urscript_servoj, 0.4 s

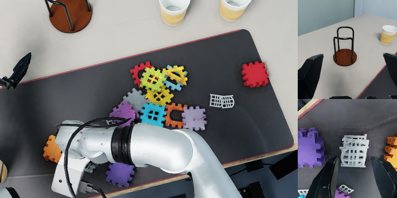R joints -100 -1 96 34 12 12 71, 254 91 37, -1 -1 -100, 50 87 -2, 41. L joints -63 37 7 54 -14 10 -58, 460 193 185, 77 -62 -15, -63 -78 0, 82. Camera 58 1 929, 32 -6 -95, -19 -98 0
servoj([-1.7414, -0.0127, 1.6799, 0.5903, 0.2150, 0.2143, 1.2459]) # right
rq_move(127) # right
servoj([-1.0920, 0.6463, 0.1146, 0.9344, -0.2395, 0.1799, -1.0073]) # left
rq_move(0) # left

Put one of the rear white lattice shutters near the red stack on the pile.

servoj([-1.7759, -0.0857, 1.6496, 0.4924, 0.2287, 0.2594, 1.2669]) # right
rq_move(126) # right
